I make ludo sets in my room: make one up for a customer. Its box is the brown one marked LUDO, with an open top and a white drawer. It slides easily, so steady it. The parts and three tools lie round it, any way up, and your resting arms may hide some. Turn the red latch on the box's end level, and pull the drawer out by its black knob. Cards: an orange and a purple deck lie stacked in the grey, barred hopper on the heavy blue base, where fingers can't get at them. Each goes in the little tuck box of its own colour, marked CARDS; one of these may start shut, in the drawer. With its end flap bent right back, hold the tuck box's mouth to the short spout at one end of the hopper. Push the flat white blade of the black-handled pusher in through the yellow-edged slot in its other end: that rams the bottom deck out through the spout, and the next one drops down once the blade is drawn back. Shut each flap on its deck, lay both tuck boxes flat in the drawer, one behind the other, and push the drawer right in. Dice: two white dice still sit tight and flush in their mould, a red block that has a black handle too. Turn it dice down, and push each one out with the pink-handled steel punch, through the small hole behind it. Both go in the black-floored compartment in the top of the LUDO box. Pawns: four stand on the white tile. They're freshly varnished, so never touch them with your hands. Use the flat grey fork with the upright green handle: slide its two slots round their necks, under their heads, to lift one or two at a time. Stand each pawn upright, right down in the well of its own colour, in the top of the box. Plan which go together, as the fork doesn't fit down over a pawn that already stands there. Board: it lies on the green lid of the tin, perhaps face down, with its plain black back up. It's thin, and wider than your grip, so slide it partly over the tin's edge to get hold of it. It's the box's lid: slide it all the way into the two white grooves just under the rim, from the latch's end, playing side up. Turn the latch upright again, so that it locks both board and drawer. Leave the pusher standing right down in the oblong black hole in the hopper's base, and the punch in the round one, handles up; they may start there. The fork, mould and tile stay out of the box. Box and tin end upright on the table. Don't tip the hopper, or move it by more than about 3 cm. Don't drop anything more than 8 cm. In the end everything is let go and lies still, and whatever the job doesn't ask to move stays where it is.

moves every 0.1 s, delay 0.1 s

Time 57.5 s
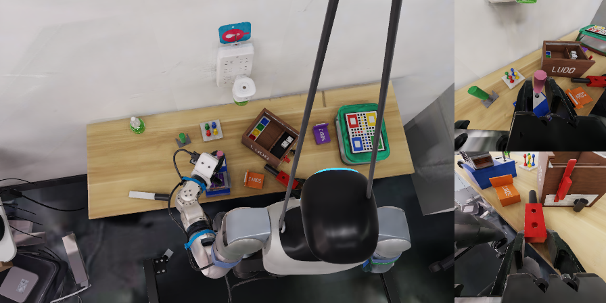C575 R547807306429547552559500581029e587751252 L494782323550536579584501446017e489748250

R501503499
R501503499
R501503499
R501503499
R501502498
R501502498500500499515 L500504500
R501502499500500500515 L501509500
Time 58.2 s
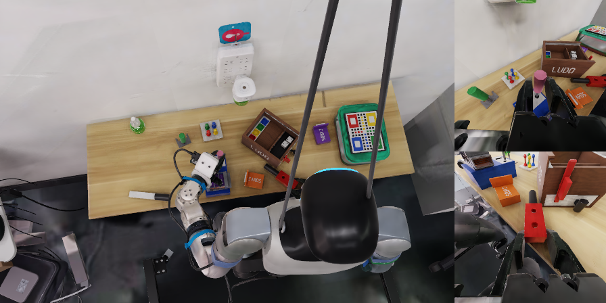C575 R547807306429548552559500580030e587751252 L494782323550536579584501446017e489748250

R500500500500500500513 L501510500
L500510499
L500508500
R500498501 L500508500
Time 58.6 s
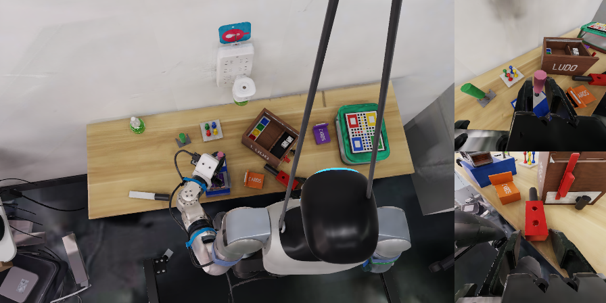C575 R547808305429549552559501580043e587751252 L494786323550536578584500446017e490749252

R499498501 L501508499
L501508499
L500505500
L500502500
